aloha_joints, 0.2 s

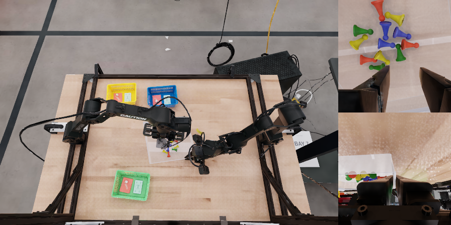R joints 16 102 31 31 5 8, -96 -74 32, -12 77 -63, -99 -13 2, 2. L joints 0 127 102 -65 0 98, -3 34 63, 0 0 -100, 14 99 0, 29. Camera -315 5 1036, 41 1 -91, 1 -100 -1
[-0.001, 2.211, 1.781, -1.142, 0.001, 1.707, 0.36, 0.288, 1.779, 0.548, 0.540, 0.093, 0.135, 0.03]

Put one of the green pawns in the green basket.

[-0.001, 2.212, 1.778, -1.140, 0.001, 1.712, 0.37, 0.288, 1.779, 0.548, 0.540, 0.093, 0.135, 0.00]
